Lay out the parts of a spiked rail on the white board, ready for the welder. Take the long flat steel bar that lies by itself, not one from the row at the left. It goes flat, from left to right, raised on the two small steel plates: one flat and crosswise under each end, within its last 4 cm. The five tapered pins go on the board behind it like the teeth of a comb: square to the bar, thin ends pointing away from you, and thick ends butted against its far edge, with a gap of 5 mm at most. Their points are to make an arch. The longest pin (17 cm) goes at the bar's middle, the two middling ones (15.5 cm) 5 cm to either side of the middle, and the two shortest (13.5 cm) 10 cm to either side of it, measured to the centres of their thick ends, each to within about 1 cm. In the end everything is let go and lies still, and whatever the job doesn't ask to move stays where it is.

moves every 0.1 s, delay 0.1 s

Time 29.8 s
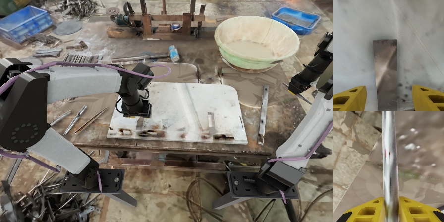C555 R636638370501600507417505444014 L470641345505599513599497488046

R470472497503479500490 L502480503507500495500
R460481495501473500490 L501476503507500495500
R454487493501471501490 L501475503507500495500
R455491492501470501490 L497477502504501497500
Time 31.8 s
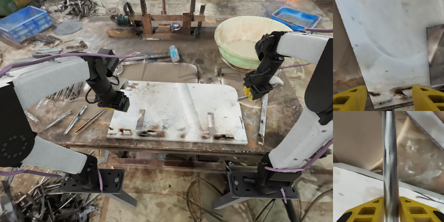C555 R579632359495600497535498406014 L450631347507599510595496469046

R461498494503471501490 L484496504499510500500
R461498493503471501490 L484497504499511500500
R462498492503472500490 L484497505499511500500
R462498492503472500490 L483497505499511500500
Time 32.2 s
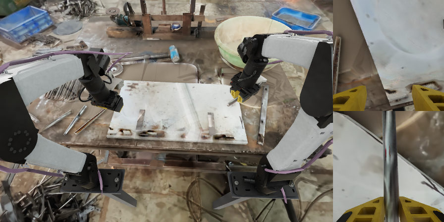C555 R567633357497600495561498421014 L443631348506600508593498463046

R462498492504472500490 L482497505499511500500
R463499492503472500490 L481497505499511501500
R464499492503472501490 L481497505499511501500
R464499492503472501490 L480497505499511501500
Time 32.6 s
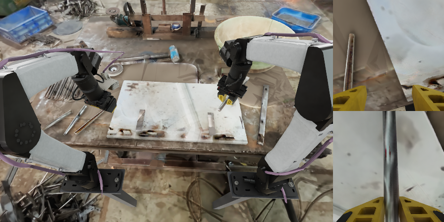C555 R554633354499600494581497441014 L437632349505600505590498456046

R463500493503472500490 L479497505499511502500
R464500494503473500490 L478497504499511502500
R466500496503475501490 L479498504499511502500
R473501500503480501490 L483497504499509502500
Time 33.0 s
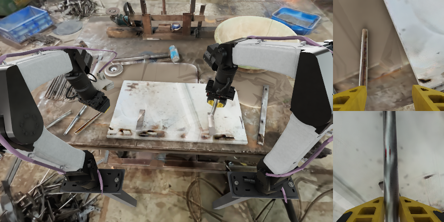C555 R543633350501600494594497466014 L430633349503600502586498449046

R477501502502483501490 L484497504499509502500
R480501503502485501490 L485497504499508502500
R481501503502487501490 L485497503499507502500
R483500501502489501490 L487497503499506502500
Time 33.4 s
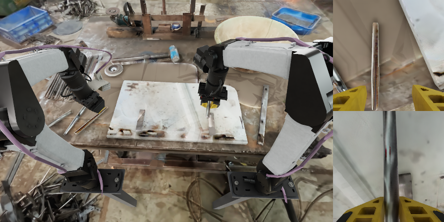C555 R537634349503600495598497481014 L425633350501600500583499444046

R488500501502492501490 L492496502500505501500
R490500502502494501490 L492496503500505501500
R491501503502495502490 L492497503500504501500
R490501503502494502490 L490497503500504501500
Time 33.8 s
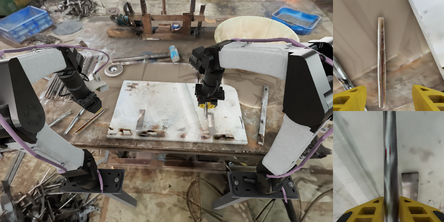C555 R535634348503600496599496488014 L423633350500600499580500440046

R489501502502494502490 L489497503500504501500
R489501503502495502490 L492496503500503501500
R491501503502496502490 L495496504
R492501504502497502490 L498496503
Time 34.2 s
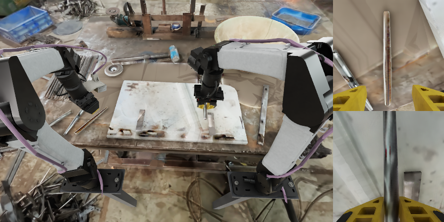C555 R534634348504600496600496491014 L420634350499600499579500438046

R493500505502498502490 L499496502
R492500505502498502490 L499496502
R492500505502498502490 L499496502
R493500503502498502490 L499497502
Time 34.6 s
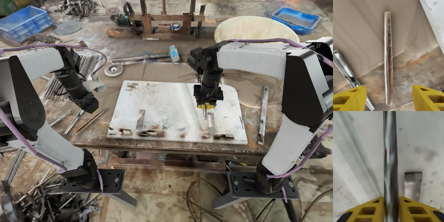C555 R533634348504600496600496492014 L420633350498600499578501438046

R496500502 L499498501
R498500501
hold
hold
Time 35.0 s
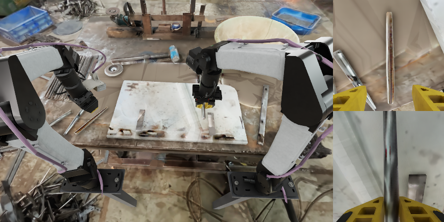C555 R532634349503600497600497494014 L420633350498600499578501437046

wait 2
R499504501 L498504497
R497508503 L495509492
R496511505 L492516486
R496514506 L490523481
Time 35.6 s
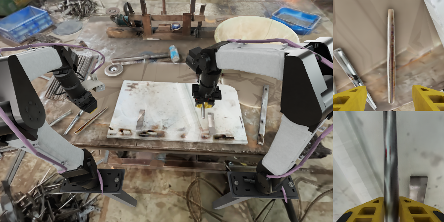C555 R532635349502600498600497494014 L418634349498600498578500438046

R496514505 L492525484
R497512504500499500490 L494522492504502500500
R498509503 L496516498505503501500
R499509501 L498514502505502501500
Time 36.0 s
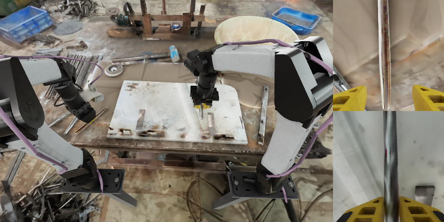C555 R531638351502600498600497494014 L416642343499600495578497438046

R500510499 L499514503505501500500
R501511498 L500514502504501500500
R501511497 L501514500
R502510496 L502511500
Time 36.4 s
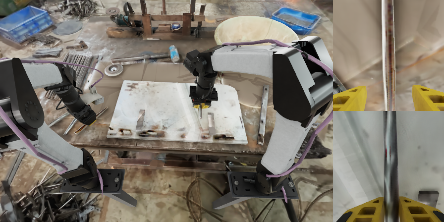C555 R530639352502600499600498494014 L415645344498600498578500437046

R502511496 L502512499
R502513496 L502512499
R502514495 L502513497
R502514495 L503512497
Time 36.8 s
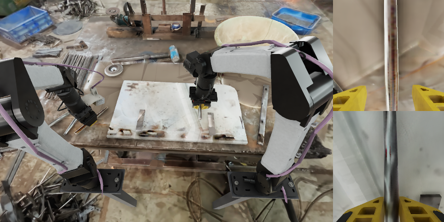C555 R530641352502600499600498494014 L414648344498600499577501437046

R502512496 L503510497
R502509496 L503508497
R502508496 L503507497
R502507496 L503506496
